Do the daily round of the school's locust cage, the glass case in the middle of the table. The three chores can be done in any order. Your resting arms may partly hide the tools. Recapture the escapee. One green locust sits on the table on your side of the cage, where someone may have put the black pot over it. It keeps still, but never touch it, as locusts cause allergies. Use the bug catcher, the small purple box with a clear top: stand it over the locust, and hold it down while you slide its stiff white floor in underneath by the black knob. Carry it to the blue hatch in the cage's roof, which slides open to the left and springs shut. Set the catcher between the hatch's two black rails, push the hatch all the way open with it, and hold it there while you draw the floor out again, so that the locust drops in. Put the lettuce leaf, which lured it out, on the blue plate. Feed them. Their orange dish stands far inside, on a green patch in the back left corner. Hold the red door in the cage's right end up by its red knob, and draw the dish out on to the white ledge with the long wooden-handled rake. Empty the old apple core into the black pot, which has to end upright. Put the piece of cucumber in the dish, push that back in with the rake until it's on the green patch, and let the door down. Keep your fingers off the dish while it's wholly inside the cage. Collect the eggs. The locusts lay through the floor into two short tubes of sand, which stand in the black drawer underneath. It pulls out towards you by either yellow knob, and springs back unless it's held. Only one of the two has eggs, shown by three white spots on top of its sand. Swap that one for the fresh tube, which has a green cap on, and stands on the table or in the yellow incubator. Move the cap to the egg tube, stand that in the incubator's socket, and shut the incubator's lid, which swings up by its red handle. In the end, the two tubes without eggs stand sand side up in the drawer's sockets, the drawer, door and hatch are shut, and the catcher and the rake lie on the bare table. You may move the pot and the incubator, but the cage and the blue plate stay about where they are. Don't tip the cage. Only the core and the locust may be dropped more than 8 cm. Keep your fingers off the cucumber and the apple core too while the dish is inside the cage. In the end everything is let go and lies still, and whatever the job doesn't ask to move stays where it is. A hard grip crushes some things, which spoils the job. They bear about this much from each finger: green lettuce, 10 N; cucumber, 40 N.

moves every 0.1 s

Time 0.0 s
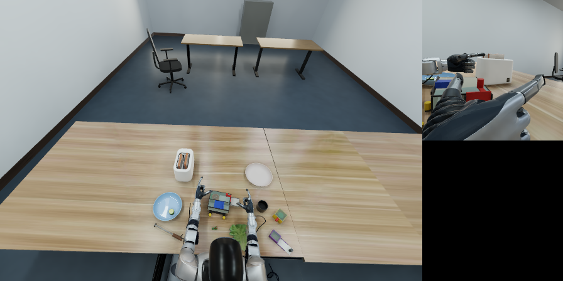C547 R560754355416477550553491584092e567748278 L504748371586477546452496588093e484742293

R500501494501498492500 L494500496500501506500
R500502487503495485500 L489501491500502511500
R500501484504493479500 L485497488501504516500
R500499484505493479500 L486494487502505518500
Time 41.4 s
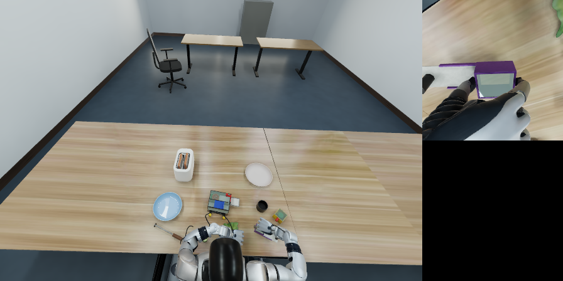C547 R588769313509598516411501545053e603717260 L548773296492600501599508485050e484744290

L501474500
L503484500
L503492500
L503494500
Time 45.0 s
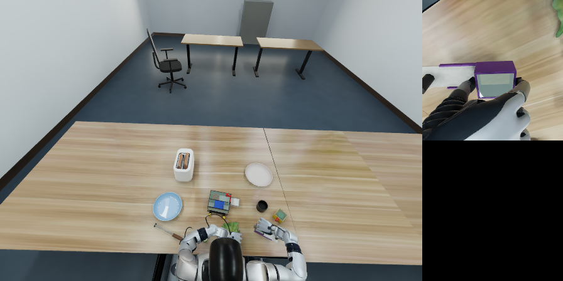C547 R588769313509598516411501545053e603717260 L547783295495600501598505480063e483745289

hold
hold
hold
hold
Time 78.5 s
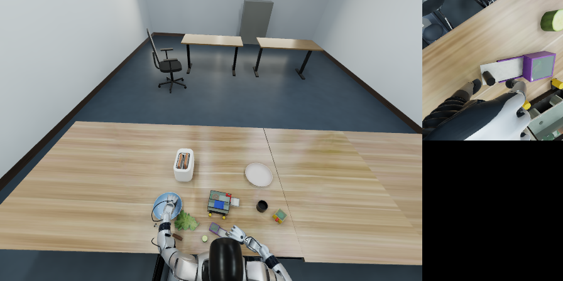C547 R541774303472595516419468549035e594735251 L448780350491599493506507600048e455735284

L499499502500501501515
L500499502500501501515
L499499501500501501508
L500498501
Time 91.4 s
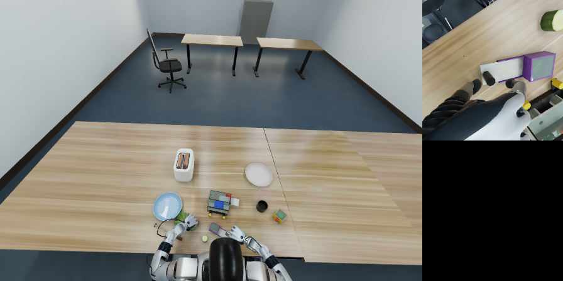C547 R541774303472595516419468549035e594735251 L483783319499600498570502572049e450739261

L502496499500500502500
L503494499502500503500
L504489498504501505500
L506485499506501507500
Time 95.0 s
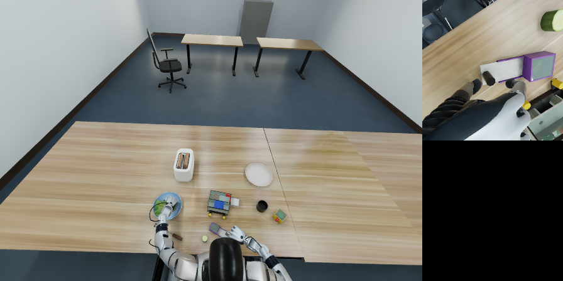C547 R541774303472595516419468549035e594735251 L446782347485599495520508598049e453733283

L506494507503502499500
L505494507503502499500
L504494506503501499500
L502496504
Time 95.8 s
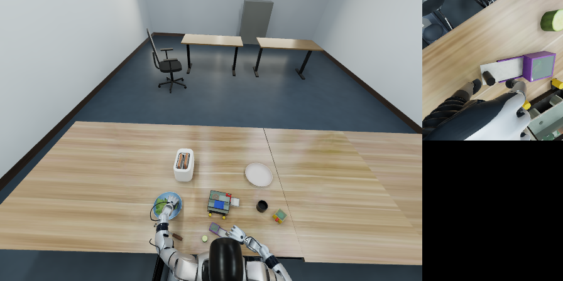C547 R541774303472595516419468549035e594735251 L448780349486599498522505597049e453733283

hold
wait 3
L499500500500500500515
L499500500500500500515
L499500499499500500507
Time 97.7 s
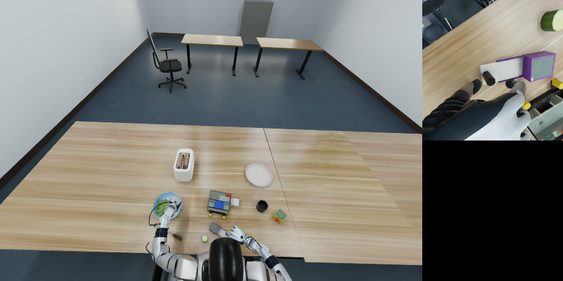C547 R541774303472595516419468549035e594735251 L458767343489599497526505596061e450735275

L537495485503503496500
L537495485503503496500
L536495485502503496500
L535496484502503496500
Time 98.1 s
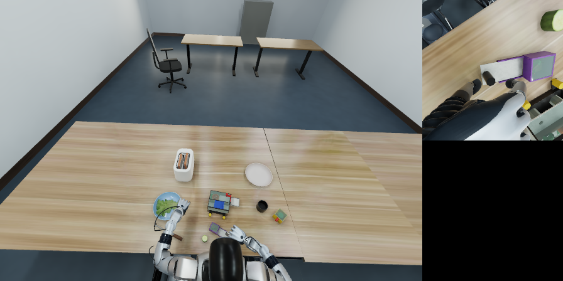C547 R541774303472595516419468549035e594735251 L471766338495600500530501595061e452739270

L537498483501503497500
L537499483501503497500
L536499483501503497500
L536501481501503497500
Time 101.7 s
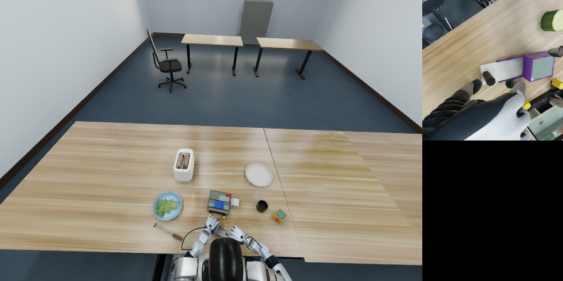C547 R541774303472595516419468549035e594735251 L517773315512599503544491589065e473753256

L499515499
R499504500 L499514499
R499508500 L499512500
R499510500 L499511500
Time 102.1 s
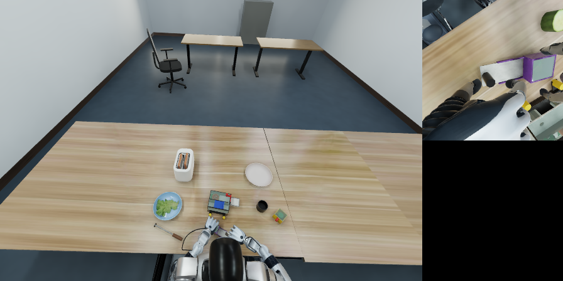C547 R541776303472595516419468549035e593736251 L517777315512599503544491589065e473753255

R499510501 L499510500
R499509501 L499510500
R499508500 L500508499
R500507499 L500507499
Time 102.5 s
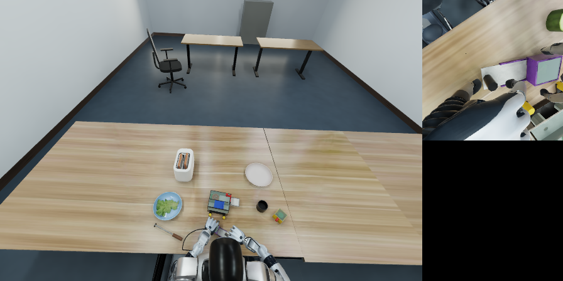C547 R541779303472595516419468549035e592737252 L517780315512599503544491589065e473753255

R499505500 L500506500
R499504500 L499505500
R499503500 L499504500
R500502500500500501466 L500502500500500500464
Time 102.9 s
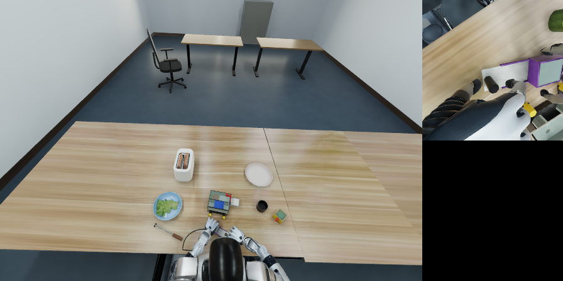C547 R541780303472595516419468549025e592738252 L517781315512599504544491589056e474753255

R500501500500500501466 L499502499500500500464
R499500500500500500489 L499502499500500500485
R499500500500500500489 L499502500500500501488
R499500500500500500489 L499502500499500501488
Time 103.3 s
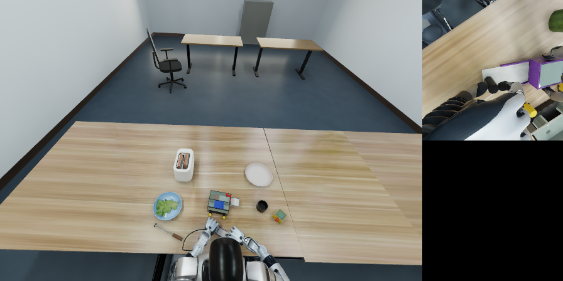C547 R541780303472595516419468549015e592738252 L517781315513599504544491589047e474753255

L499502500499500501488
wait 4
R498500501 L499502499499500500490
R497500501 L499503499499500499490
R491499504 L500502499
R486499506
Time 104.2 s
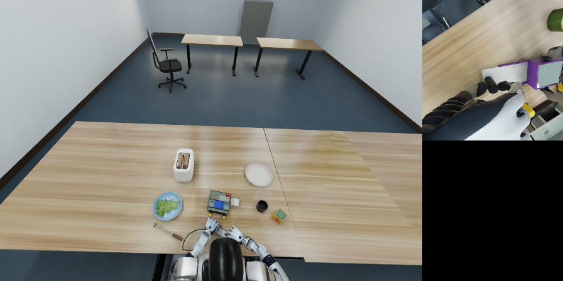C547 R539780304473595516419468549015e591739253 L517781316513599504544491589046e474753255

R483499507
R484499507
R484499507
R484500507
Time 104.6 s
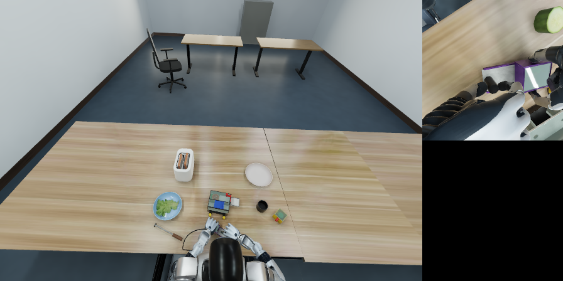C547 R533780307473595516419468549015e588742256 L517781316513599504544491589046e474753255

R486499506
R487499505
R490499504
R491500503
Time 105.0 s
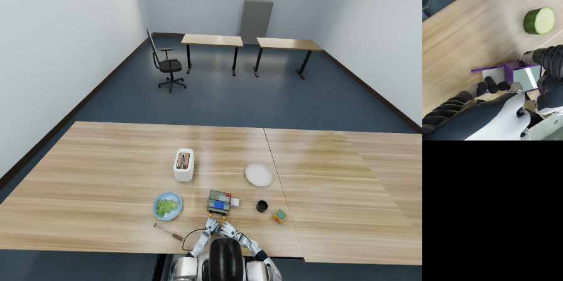C547 R530780309473595516419468549015e585744258 L517781316513599504544491589046e474753255

R494500502501500501514
R497500501501500501514
R498499500500500501511
hold
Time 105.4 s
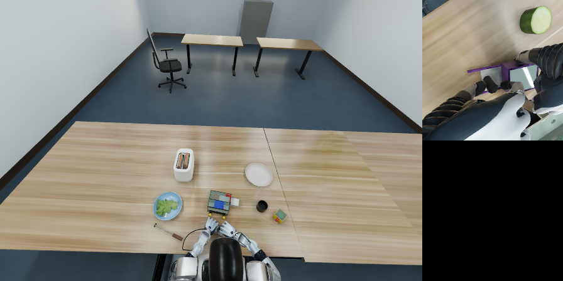C547 R529780310473595517419468549022e585744258 L517782316513599503543491590046e474753255

hold
hold
hold
R500494500502500504500
R501489499504500508500
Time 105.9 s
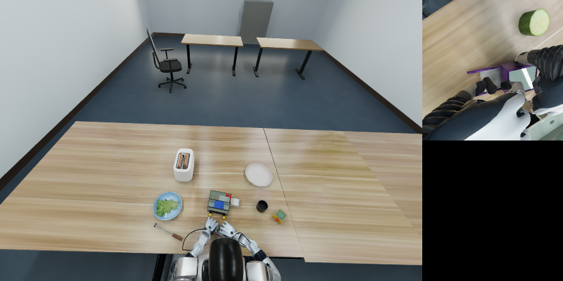C547 R528779309470594517420465549022e585744258 L517782316513599503543491590046e474753255

R506479498505500508500
R510476497504500506500
R510476497503500504500
R508479498502500502500
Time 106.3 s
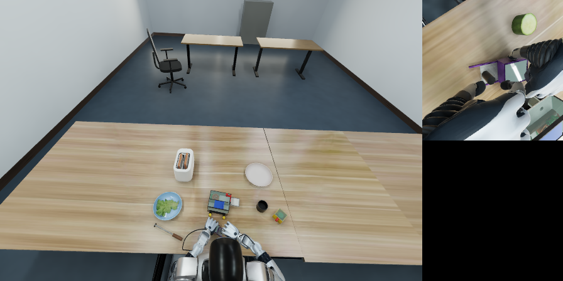C547 R531773308464591521422459547022e588742255 L517782315513599503543491590046e474753255

R508483498
R508487498
R507490498
R507491499499501499500
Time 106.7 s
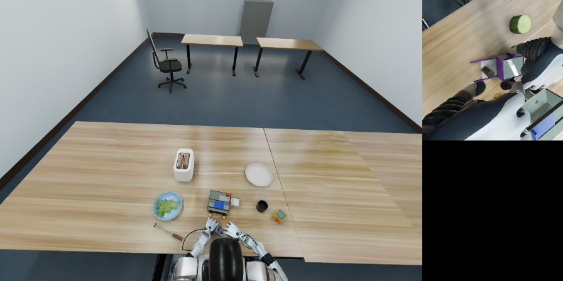C547 R533768307463591521422458546022e590739254 L517782315513599503543491590046e474753255

R506492499
R506492499
R506493498
R506495499
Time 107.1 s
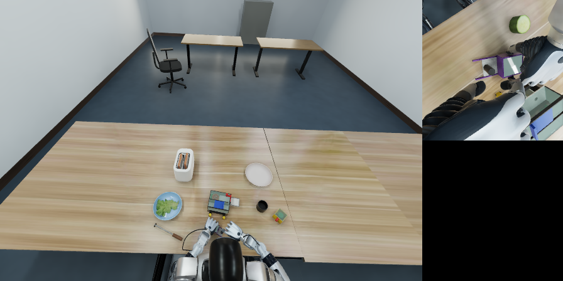C547 R534765306464591521422458547022e592738253 L517782315513599503543491590046e474753255

R504498500
R503500501
R503500501
R503500500
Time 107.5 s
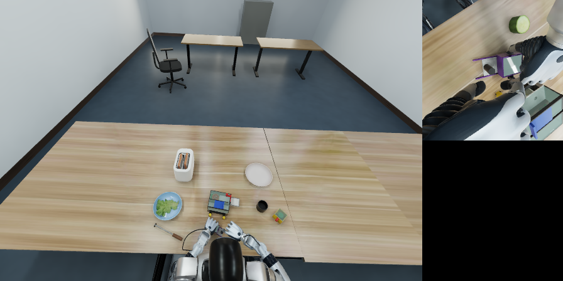C547 R534764306464591521422458547022e592737253 L517782315513599503543491590046e474753255

R503500501
hold
hold
hold
R513493502500501499500 L500497500
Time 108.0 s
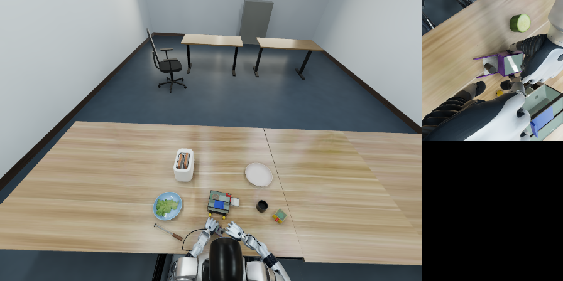C547 R535764306465591521422459547022e593736253 L517782315513599503543491590046e473753255

R526485503 L500494500
R528482504500501499500 L500492501
R532473507500501501500 L499480505502502499490
R541468510500502500500 L497468508502504498490
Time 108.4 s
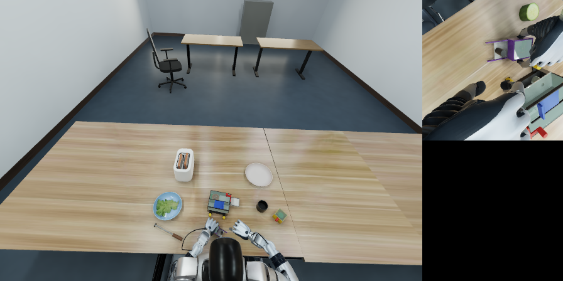C547 R547758307468593520421462548022e598728252 L516779314511599500545495589046e473752256

R542469518499504500500 L499461512503505498490
R533471525500505501500 L501462512503505498490
R527474528500505501500 L501465512503504498490
R522480532499505500506 L506466514503501498490
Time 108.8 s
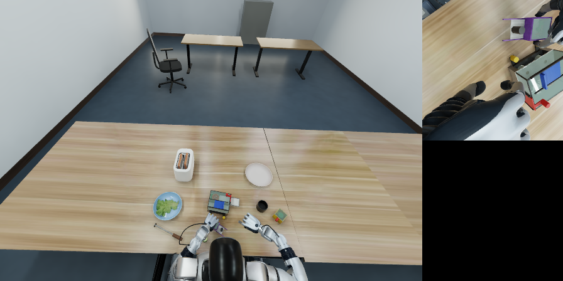C547 R558749315470593521422463551023e602718256 L516768317511599500551494586046e472752262

R517484537498506499506 L512466517503499498490
R513490539497506499500 L516466518502497498490
R510497524496505499500 L510476513502497499490
R508499525496505499505 L513478516502495499490
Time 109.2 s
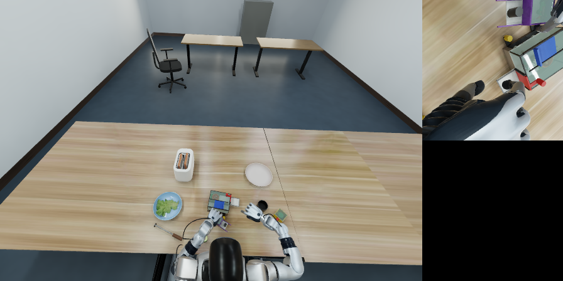C547 R561745326473594521424466555027e601718266 L521760321512599500549494587046e477752271

R506497530497505498505 L519476520502494499490
R506493535499505498500 L523474523502493499490
R507499520498504499500 L522480524501491500490
R506501508498503499500 L523484527500489501490
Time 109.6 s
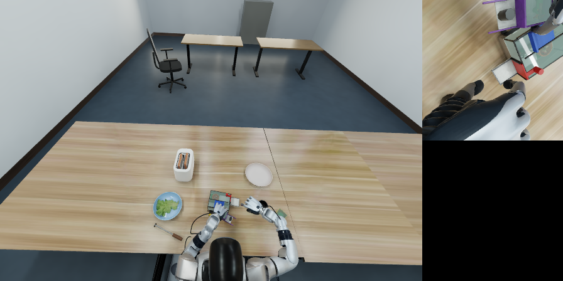C547 R562743335475595520425467558029e599719273 L528753327513599501544494590046e485751279

R504501503e499502501 L516488521501492500490e519489521
R502498503e499502501 L506494512501495501490e504492514
R502496504 L505494510501496500490
R504496504e500500501 L508491508502498498490e503493512
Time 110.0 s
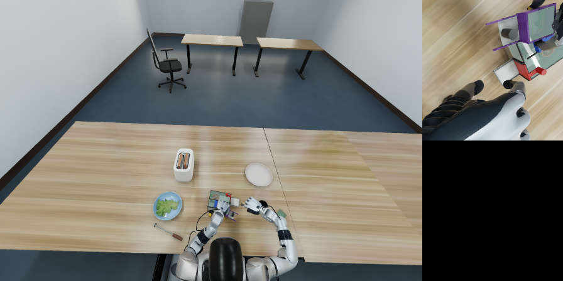C547 R563744335475595519426469559029e599720273 L532751332510599500537497593046e490748284

R503497503e500500501 L507492506502499498490e500494511
R501497502e500500500 L503493504503500499490e495495509
L511492511502497499490
Re500500500 L510492512502496498490e506491512
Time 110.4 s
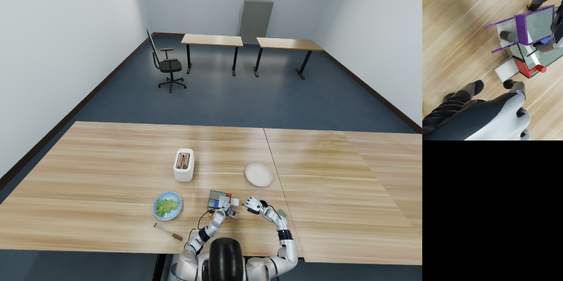C547 R563743336476595520426469560029e599720274 L534751333510599499536498593046e490746287

Re500500500 L507493509502497498490e503492511
L507493512503496499490
Re500500500 L509492510503497498490e505491511
Re500500500 L507492509503497498490e503492510
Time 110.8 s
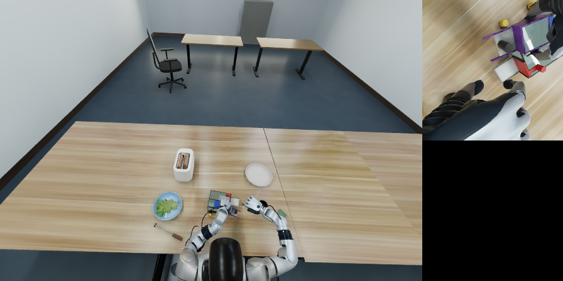C547 R563743336476595520426469560029e599720274 L536752335510599498532499595046e492744290

L507492511503497499490
Re500500500 L507491510503498499490e505491509
Re500500500 L505491509503498498490e502492509
L506492510503497498490
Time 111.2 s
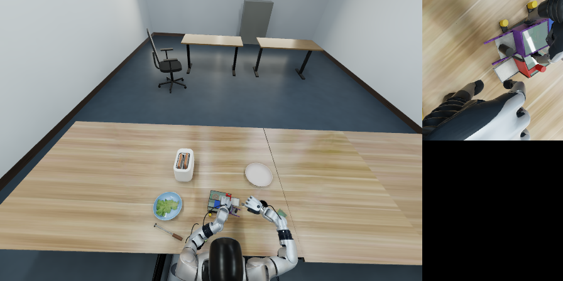C547 R563743336476595520426469560029e599720274 L536752336509600497530500595046e492742292

Re500500500 L506491509503497498490e504491509
L507491511503497499490
Re500500500 L505491508504498498490e503492508
L505494509503497498490
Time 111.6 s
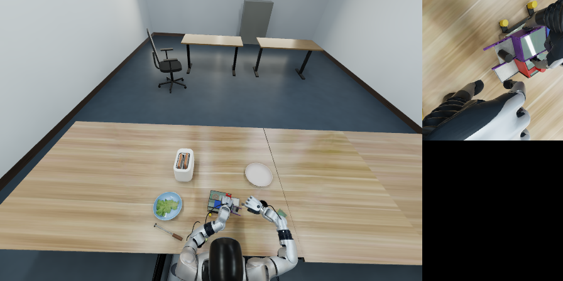C547 R563743336476595520426469560029e599720274 L538752338509600497527501596046e493740294

Re500500500 L504493507503497498490e503494505
L504494509503496499490
Re500500500 L504493507503497499490e503493506
L504495508503496499490
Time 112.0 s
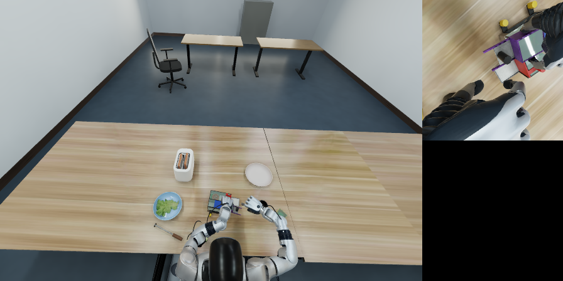C547 R563743336476595520426469560029e599720274 L538754339508600495524503597046e494739295

Re500500500 L504492508503497498490e503493506
L504494509503496498490
Re500500500 L503492508504497498490e502493505
L503494508503496499490
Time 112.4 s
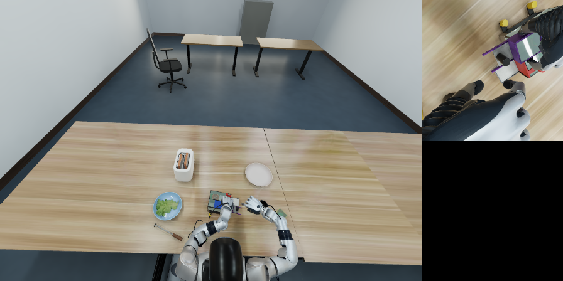C547 R563743336476595520426469560029e599720274 L539755339509599494520504598046e495738295

L504494509503496499490
L504493508503497499490
L503492507504499498490
L502489507505499498490
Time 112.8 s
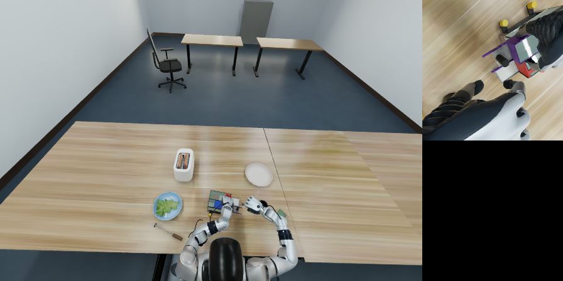C547 R563743336476595520426469560029e599720274 L539756340508599493518505598046e496737296

L502489507505500498490
L502489506504499498490
L503489506504500498490
L502491505504500499490
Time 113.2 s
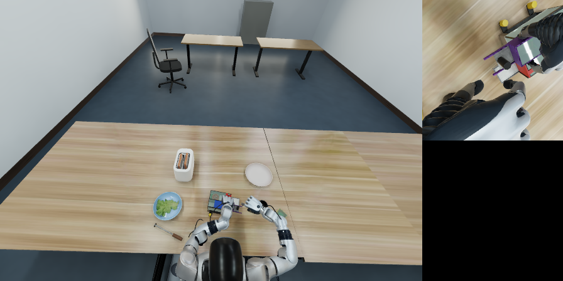C547 R563743336476595520426469560029e599720274 L540754341509599495518503598046e496737296

L501495504
L500497502
L500498501
hold
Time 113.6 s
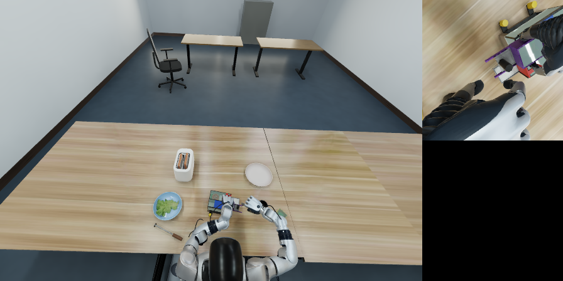C547 R563743336476595520426469560029e599720274 L540754341509600497518501598046e496737296

hold
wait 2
L499506500
L498512501
Re500500500 L498511500e498503498
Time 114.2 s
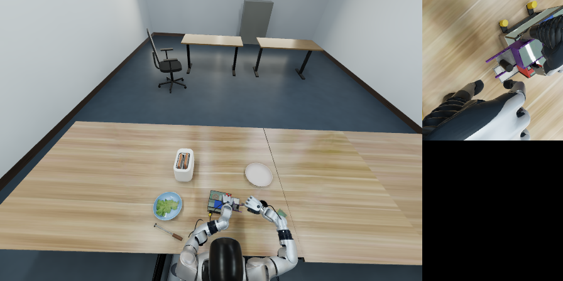C547 R563743336476595520426469560029e599720274 L540754342510599499518499598046e496737296

L498511499
L499510499
L498507500
L496507500
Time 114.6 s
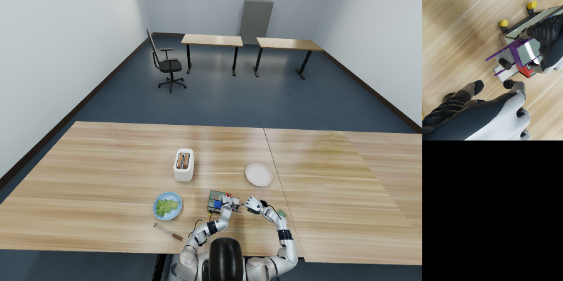C547 R563743336476595520426469560029e599720274 L539756342510600499518500598046e495738296

L494505501
L493504502
L493503502499500499490
L492503503501499499490
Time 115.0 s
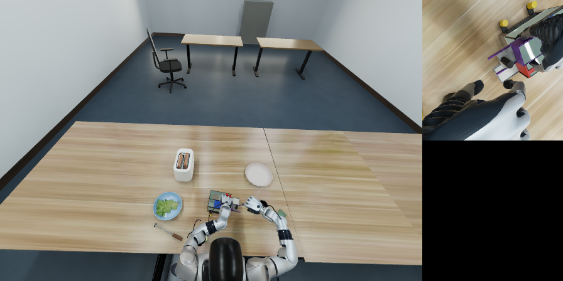C547 R563743336476595520426469560029e599720274 L538757343510599498518500598046e494738296

R492503502 L489504501504499499490
R484505504500498501500 L487505501508499499490
R475508506500497500500 L482504502507499500490
R473511507500497499500 L480502502504499500490
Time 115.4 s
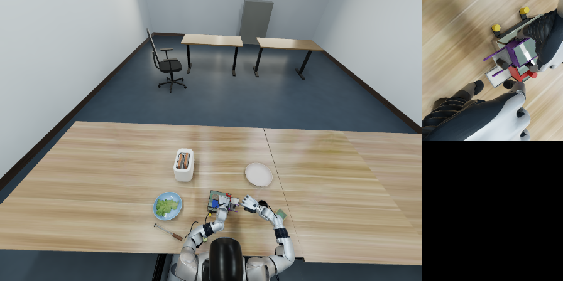C547 R558744337473594520426466558029e598722276 L534758343512599505518493598046e490741294

R471512508500497498500 L478501503
R472512508500496498500 L479501503
R482509505500498497500 L486501502
R486509504499498498500 L489501501
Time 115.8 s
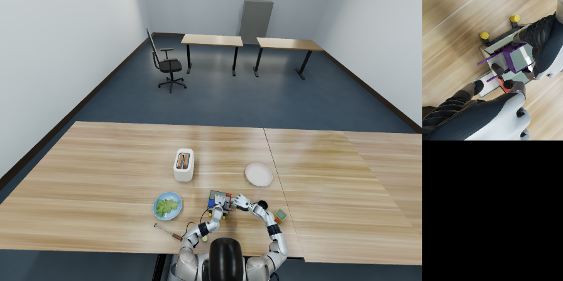C547 R547747340472594519423466554029e593726281 L528757344511599506518492598046e485741293

R487508504 L490502501
R484508504 L490502501
R489508504500499498500 L492502501
R491506504 L493502501
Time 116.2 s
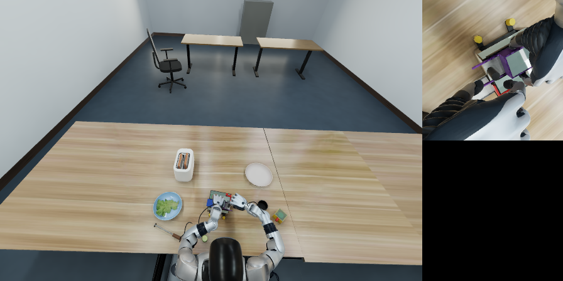C547 R543748341472594518422467553029e591727283 L526757344511599507518491598046e483741293

R492505503 L493503501
R492504502500499499500 L492503501
R493504503 L492503501
R493504503500498498500 L492503501
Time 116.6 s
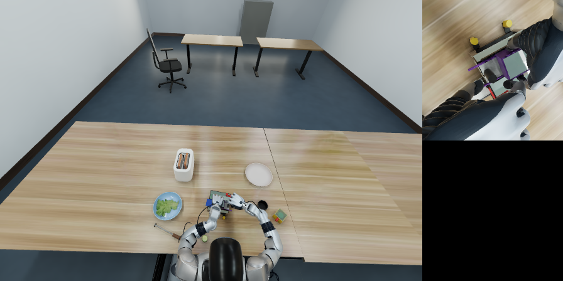C547 R539749342472594517422467552029e589728285 L525757344511599507518491598046e482741293

R493504502 L493503501
R496503501 L494503501
R498503500 L495503501
R500502500 L495503501
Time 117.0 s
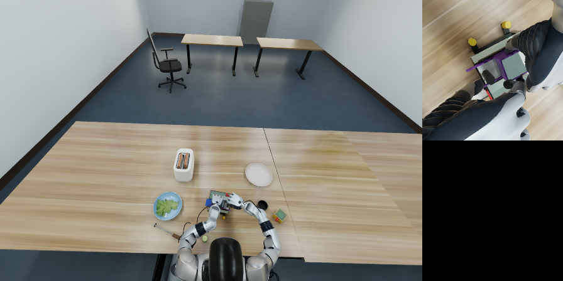C547 R538750342472595517421467552029e588728286 L524757344512599506519491598046e481741293

L495503500
L496502500
L498502500
L498501500
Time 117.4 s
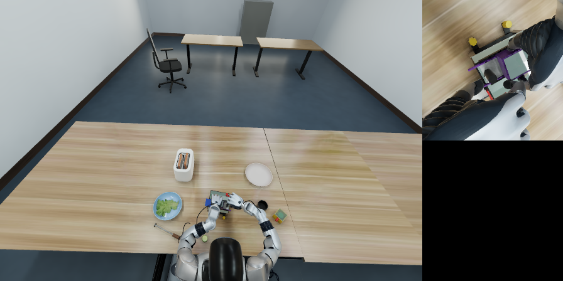C547 R538750342473595517421468552029e588728286 L523758345512599506518492598046e481742293

hold
hold
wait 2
R496509501
R493519501
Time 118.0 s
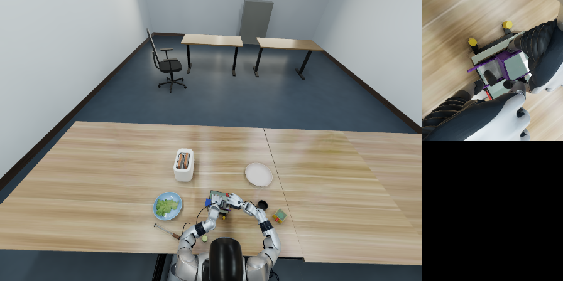C547 R538751342473595517420468551029e588729286 L523758345512599506518492598046e481742293

R496518502
R501514501
R502507501
R501506500
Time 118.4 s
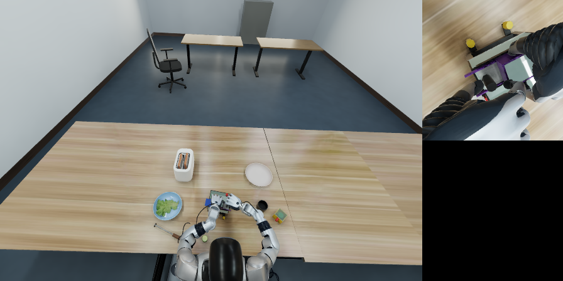C547 R536755343472594518420467551029e586730286 L523758345512599506518492598046e481742293

R501505499499501500470
R502504499499501500470
R501502500500501501488
R501502500500501500488
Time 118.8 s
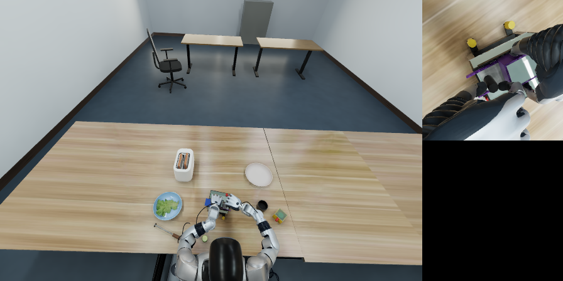C547 R536756343473595518420468551016e586730286 L523758345512599506517492598046e480742293

R501502500500501500488
R508501499
R514501498
R519501497
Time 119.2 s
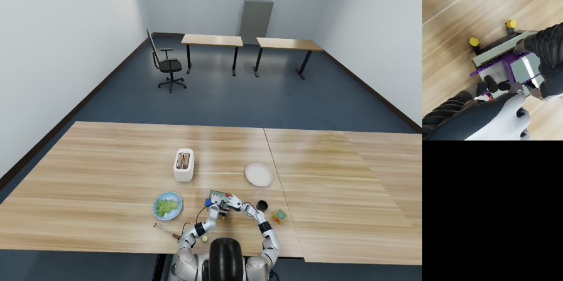C547 R539756342473594518420467551016e587730285 L523758345512599506518492598046e480742293

R520501497
R521501498
R521501498
R519502498
